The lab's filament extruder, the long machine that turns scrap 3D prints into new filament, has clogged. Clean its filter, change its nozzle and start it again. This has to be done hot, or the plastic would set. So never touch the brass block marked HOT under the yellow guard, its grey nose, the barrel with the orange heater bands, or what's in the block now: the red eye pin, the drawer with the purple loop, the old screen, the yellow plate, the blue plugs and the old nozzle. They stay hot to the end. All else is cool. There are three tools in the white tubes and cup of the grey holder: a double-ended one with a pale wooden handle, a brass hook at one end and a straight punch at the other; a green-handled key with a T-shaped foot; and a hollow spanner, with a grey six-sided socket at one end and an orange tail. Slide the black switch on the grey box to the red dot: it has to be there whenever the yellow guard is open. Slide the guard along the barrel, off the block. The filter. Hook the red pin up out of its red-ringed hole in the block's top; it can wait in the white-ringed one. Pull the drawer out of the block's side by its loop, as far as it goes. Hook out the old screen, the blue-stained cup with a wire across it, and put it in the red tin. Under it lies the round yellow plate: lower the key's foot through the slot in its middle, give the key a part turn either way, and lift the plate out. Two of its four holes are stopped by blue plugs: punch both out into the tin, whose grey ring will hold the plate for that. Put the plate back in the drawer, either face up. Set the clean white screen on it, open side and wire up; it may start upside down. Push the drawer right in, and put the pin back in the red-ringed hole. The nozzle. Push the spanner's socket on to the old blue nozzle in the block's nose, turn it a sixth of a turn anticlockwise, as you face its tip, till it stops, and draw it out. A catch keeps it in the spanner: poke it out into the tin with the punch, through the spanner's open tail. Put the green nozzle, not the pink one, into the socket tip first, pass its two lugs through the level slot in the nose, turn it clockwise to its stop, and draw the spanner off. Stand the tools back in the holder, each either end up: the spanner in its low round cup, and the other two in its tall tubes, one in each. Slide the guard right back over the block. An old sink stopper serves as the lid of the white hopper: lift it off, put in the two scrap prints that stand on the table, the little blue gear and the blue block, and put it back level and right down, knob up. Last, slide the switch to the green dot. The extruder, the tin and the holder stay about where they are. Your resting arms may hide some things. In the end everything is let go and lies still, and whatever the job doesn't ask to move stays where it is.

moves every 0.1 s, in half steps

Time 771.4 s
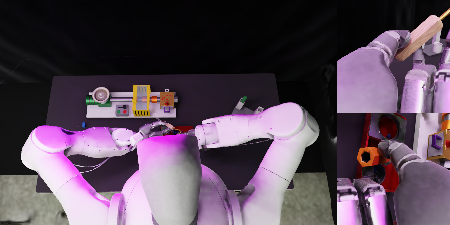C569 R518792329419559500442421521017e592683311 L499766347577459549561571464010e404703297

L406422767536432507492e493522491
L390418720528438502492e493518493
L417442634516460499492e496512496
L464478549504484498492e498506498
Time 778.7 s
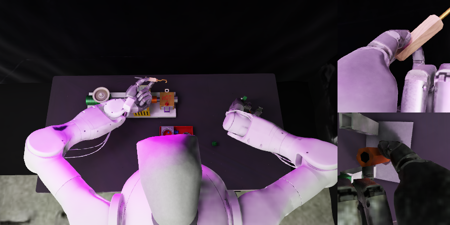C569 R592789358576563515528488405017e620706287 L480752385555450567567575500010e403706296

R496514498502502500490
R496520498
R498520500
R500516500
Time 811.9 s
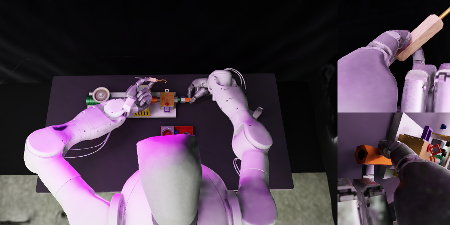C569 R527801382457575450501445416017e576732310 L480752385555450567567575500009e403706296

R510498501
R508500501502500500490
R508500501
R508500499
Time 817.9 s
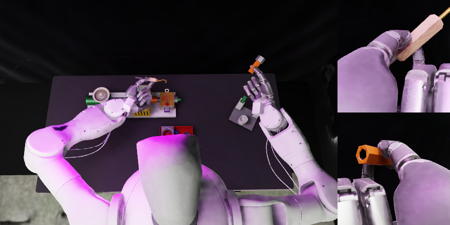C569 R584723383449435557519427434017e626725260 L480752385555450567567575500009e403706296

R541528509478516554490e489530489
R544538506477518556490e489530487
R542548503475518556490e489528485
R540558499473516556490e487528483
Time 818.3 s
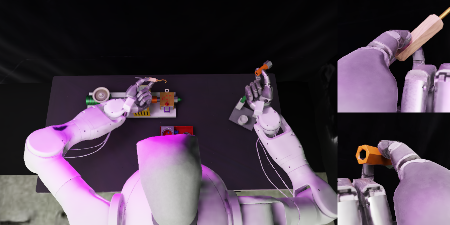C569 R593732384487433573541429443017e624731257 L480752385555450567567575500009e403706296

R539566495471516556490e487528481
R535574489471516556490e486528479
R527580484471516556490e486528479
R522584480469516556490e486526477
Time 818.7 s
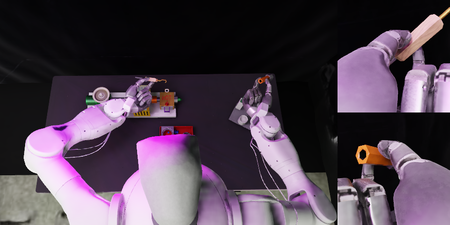C569 R601749382522453586563440451017e621737253 L480752385555450567567575500009e403706296

R514584475469514556490e486524475
R507582468470512554490e486522473
R499580466472510552490e486520473
R493576463474510550490e486518475
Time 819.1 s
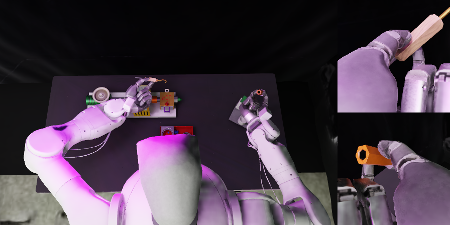C569 R602766375542486590580458456017e618741247 L480752385555450567567575500009e403706296

R487570463474508546490e486518475
R483562463476508544490e486516475
R481554462479508542490e486514475
R479548464481506539490e488512475
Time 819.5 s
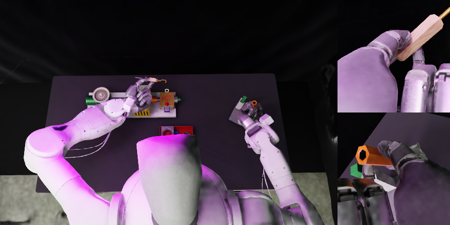C569 R598780367547517587588478457017e615744242 L480752385555450567567575500009e403706296

R479540466483504537490e490510477
R478534470485504533490e490508479
R480526474488504527490e491506481
R484520477490502523490e493504483
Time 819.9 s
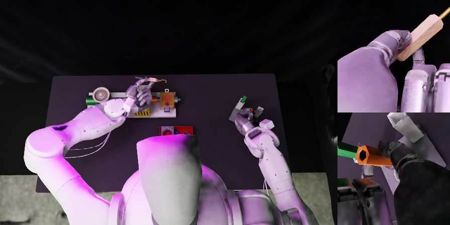C569 R594787361543536583590494456017e613746238 L480752385555450567567575500009e403706296

R485514481495502518490e493504485
R489510487495502512490e495504492
R495504494497502508490e498502496
Re500500498
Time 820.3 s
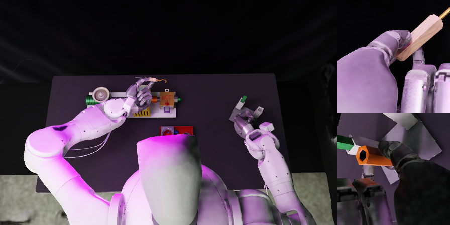C569 R592789358541542581589499455017e613746237 L480752385555450567567575500009e403706296

hold
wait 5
R500502502498496500490
R498506502498492498490
R498514502498492498490
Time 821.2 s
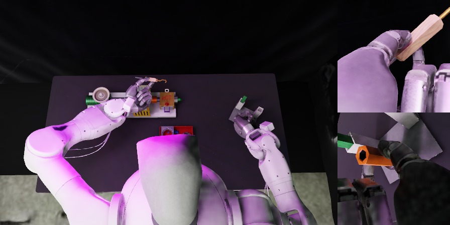C569 R592789358539542582591498458017e613746237 L480752385555450567567575500009e403706296

R498522502498494500490
R500520502
R500514500
R500510500
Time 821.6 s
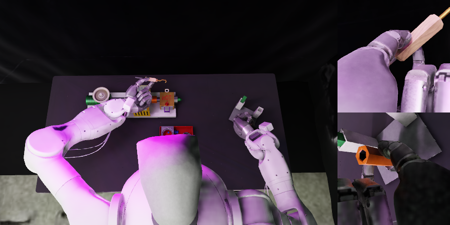C569 R592793359538543582591498459017e613746238 L480752385555450567567575500009e403706296

R500506500
R498504500500500500520
R498504500500500498520
R500504500498498500516
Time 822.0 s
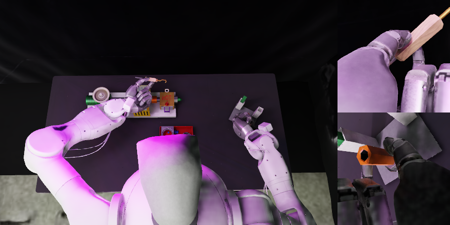C569 R591793359538542582591498459032e613747238 L480752385555450567567575500009e403706296

hold
hold
hold
hold
R496494494
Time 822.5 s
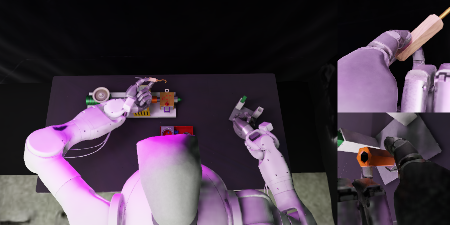C569 R591793359537543582592498460033e613746238 L480752385555450567567575500009e403706296

R493486487
R493482483
R493482481
R493482481
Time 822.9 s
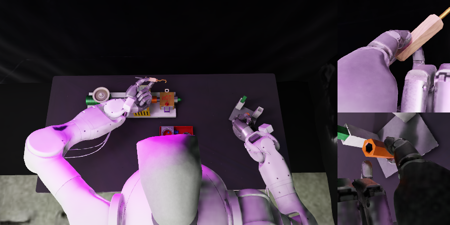C569 R590789355537543583592498460033e614745235 L480752385555450567567575500009e403706296

R493480481
R497488490
R497492492
R495486488
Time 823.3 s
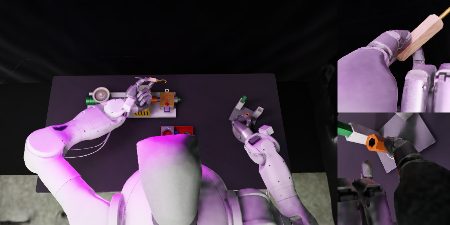C569 R589786353537543583592498460033e614743232 L480752385555450567567575500009e403706296

R497492492
hold
hold
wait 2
L502502500502500502493e502500500
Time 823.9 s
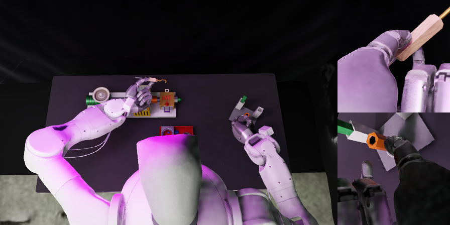C569 R588786352537543582592498460033e614743232 L481752386556450567566575500009e403706296

L510502497502504502493e502502502
L521504490504508504493e504506502
L529504484505510508493e504508502
L538506481507512511493e506510504
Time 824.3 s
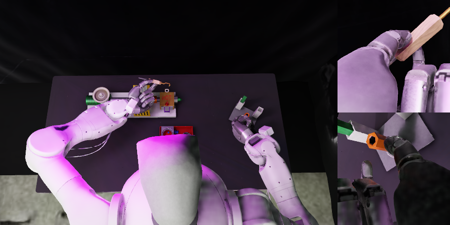C569 R588786352537543582592498460033e614743232 L485753383562451561563578499009e404707296

L546508478509516511493e509512507
L552510472511518513493e511516507
L557510468513520515493e511518507
L561510465515522515493e511520507
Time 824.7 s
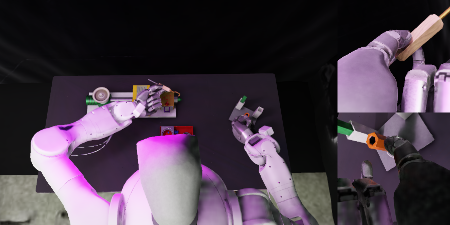C569 R588786352537543582592498460033e614743232 L497755377575453547554584498009e406711298

L563512463517524517493e513522507
L563514461519522518493e515522507
L562514459523522518493e515524507
L562514459525522518493e516526505
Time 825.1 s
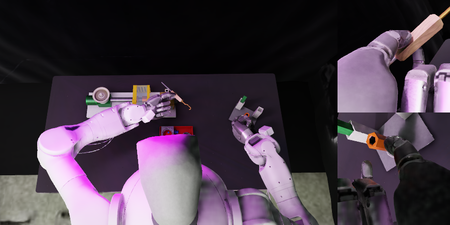C569 R588786352537543582592498460033e614743232 L510758368587458526542591503009e409715299

L559512461527520518493e516528505
L557512460529520518493e518528503
L555510464531518519493e518530503
L553510468533516517493e520532502
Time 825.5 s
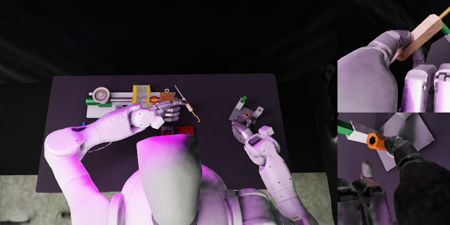C569 R588786352537543582592498460033e614743232 L522760360595468505531593519009e412722300

L550508472533514517493e520532502
L546506478535512515493e520532500
L544502481537510513493e520532498
L541500487537506513493e518532497
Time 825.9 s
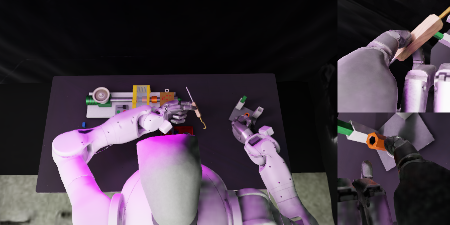C569 R588786352537543582592498460033e614743232 L532761355597480490522588541009e417728300

L537496491537504511493e518530495
L533492495537502511493e519530493
L530488500537498509493e519530493
L526488504536496507493e519530493
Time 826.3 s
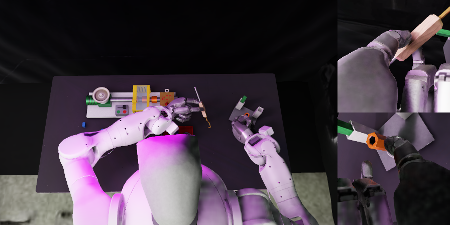C569 R588786352537543582592498460033e614743232 L538760355599492485516575564009e420735298

L524486506536496507493e519528491
L519482510534494507493e517526491
L515480511532494505493e517524491
L513480511530494502493e515524491
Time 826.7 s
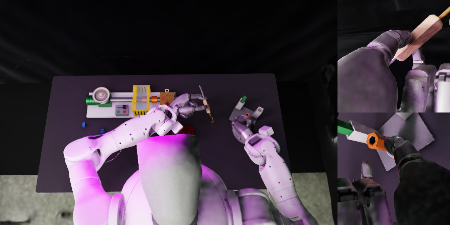C569 R588786352537543582592498460033e614743232 L542756357599500488510557582009e424740297

L511482511528492502493e515522491
L507482511524492504493e513520491
L505482510522492502493e511518491
L503484510520492502493e511514493
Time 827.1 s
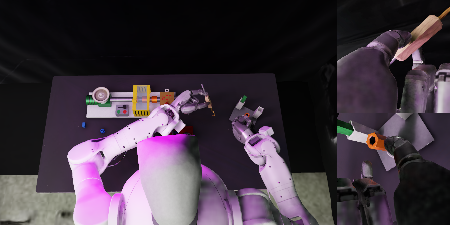C569 R588786352537543582592498460033e614743232 L543753360600503495504542591009e426744295

L501486508516494501493e508512495
L501488508512494501493e506510495
L502490506508496501493e506508496
L502494502e502504498
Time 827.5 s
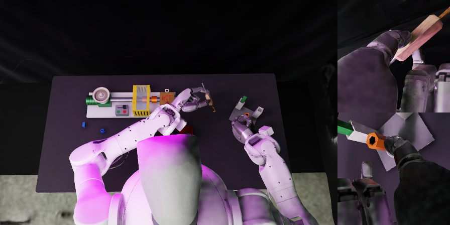C569 R588786352537543582592498460033e614743232 L543750361600504498500535594009e428746294

Le500502500
hold
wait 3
R488504497502500498500e496504498
R461512489506500496500e489512493
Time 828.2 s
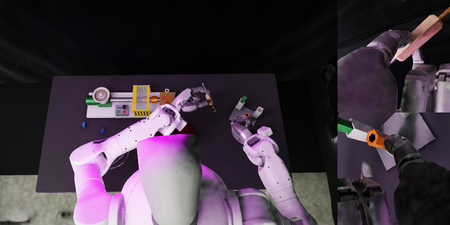C569 R586787351538541583592497460033e613744231 L544750361600504498500535594009e428746294

R425516480514498497500e477520486
R400508476520496498500e471526484
R392496473522494500500e469526483
R404484476522496502500e473520486
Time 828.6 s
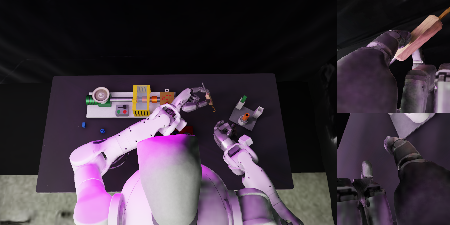C569 R566787346536528589593502462033e608748228 L544750361600504498500535594009e428746294

R437484483516498503500e483512491
R476492494506498502500e492504495
R496498498
hold
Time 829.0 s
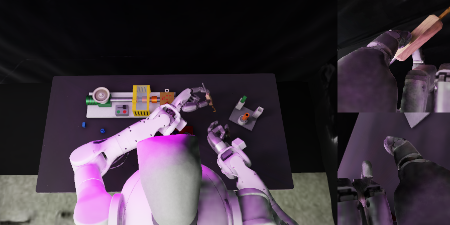C569 R561785345534524591593505463033e607749228 L544750361600504498500535594009e428746294

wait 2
R492490505505494492500e505498508
R468458518518480475500e520492530
R446422528532466454500e536484553
R436406527541460441500e545472566
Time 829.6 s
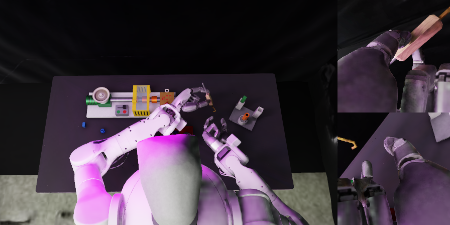C569 R552774349520501598597486480033e611747235 L544750361600504498500535594009e428746294

R438408517543460439500e545464566
R451424506536468447500e538464553
R472452502523482466500e524474532
R490482499509492487500e509488513
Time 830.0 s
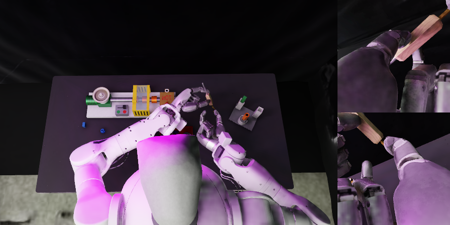C569 R544760351498476597591459492033e618741245 L544750361600504498500535594009e428746294

R498496500
hold
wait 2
R501498508498500502500
R503496514
